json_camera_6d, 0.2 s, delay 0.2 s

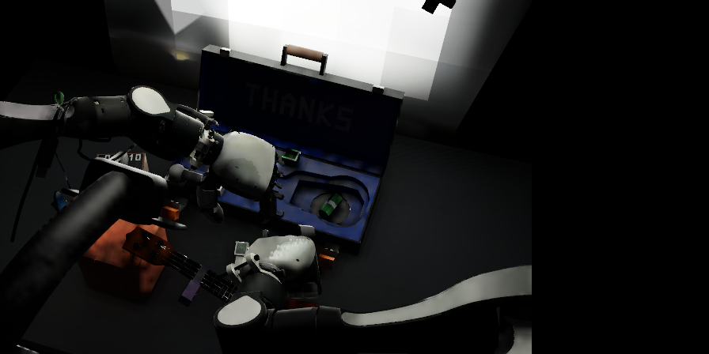R 15 188 947, -39 45 81, 36 -73 58, 90, tips -44 -131 68, -43 -13 76, -30 -74 2, -42 -74 -12, -52 -71 -29. L -41 63 1067, -3 79 61, 100 4 0, 52, tips 9 -108 79, 10 -31 81, 18 -73 14, 36 -72 6, 55 -70 -2. Camera 938, 0 -64 -77
{"right": {"position": [0.015, 0.188, 0.947], "rotation": [-0.847, -0.517, -0.121, 0.364, -0.731, 0.577], "gripper": 0.090, "thumb": [-0.044, -0.131, 0.068], "index": [-0.043, -0.013, 0.076], "middle": [-0.030, -0.074, 0.002], "ring": [-0.042, -0.074, -0.012], "little": [-0.052, -0.071, -0.029]}, "left": {"position": [-0.041, 0.063, 1.067], "rotation": [0.024, -0.612, 0.790, 0.999, 0.039, 0.000], "gripper": 0.052, "thumb": [0.009, -0.108, 0.079], "index": [0.010, -0.031, 0.081], "middle": [0.018, -0.073, 0.014], "ring": [0.036, -0.072, 0.006], "little": [0.055, -0.070, -0.002]}}

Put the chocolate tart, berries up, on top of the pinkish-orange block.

{"right": {"position": [0.037, 0.162, 0.921], "rotation": [-0.915, -0.348, -0.205, 0.173, -0.796, 0.580], "gripper": 0.051, "thumb": [-0.045, -0.127, 0.068], "index": [-0.044, -0.017, 0.076], "middle": [-0.030, -0.074, 0.002], "ring": [-0.042, -0.074, -0.012], "little": [-0.052, -0.071, -0.029]}, "left": {"position": [-0.048, -0.018, 1.084], "rotation": [-0.200, -0.646, 0.736, 0.980, -0.148, 0.137], "gripper": 0.075, "thumb": [0.007, -0.115, 0.080], "index": [0.008, -0.024, 0.082], "middle": [0.018, -0.073, 0.014], "ring": [0.036, -0.072, 0.006], "little": [0.055, -0.070, -0.002]}}
